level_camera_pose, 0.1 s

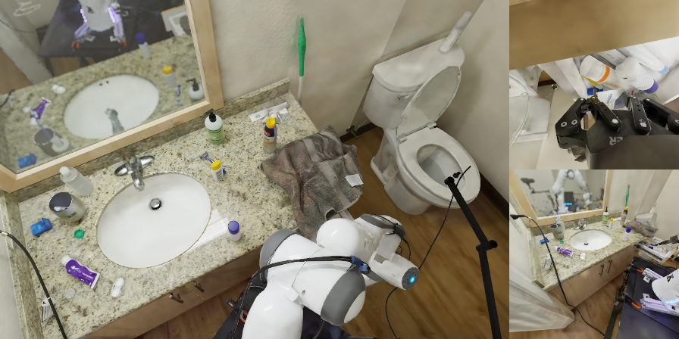R 339 1226 326, -26 81 53, -95 -11 -30, 55. Camera 1143, -1 89 46, 100 1 0
R585806331474581553405489470055

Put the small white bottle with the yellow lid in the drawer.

R584806331474581553405489470015
